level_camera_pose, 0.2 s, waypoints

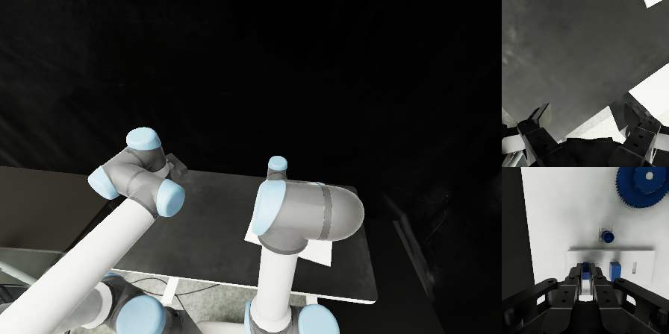R 128 920 652, 0 100 0, 95 0 -30, 8. L -273 657 472, 0 100 3, 71 2 -70, 85. Camera 964, 2 71 70, 100 -3 0
R532730413500600500595500470008 L432664368500600503571502430085

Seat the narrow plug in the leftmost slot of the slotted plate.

R532731413500600500595500470000
